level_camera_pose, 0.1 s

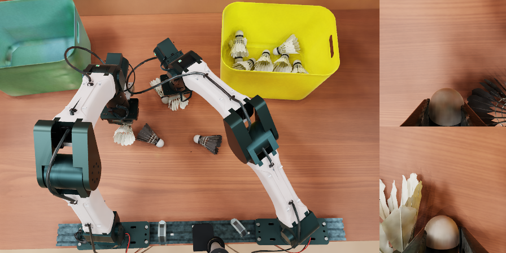R -59 892 427, -18 96 20, 96 12 24, 23. L -205 854 301, 0 99 -11, 100 0 -1, 21. Camera 908, -1 95 32, 100 1 0
R485723357482596520596512524023 L449713325500599489600500499021

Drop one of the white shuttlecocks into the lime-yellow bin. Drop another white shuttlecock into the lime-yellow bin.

R486713356482596520596513524021 L454698331500600499600500494020
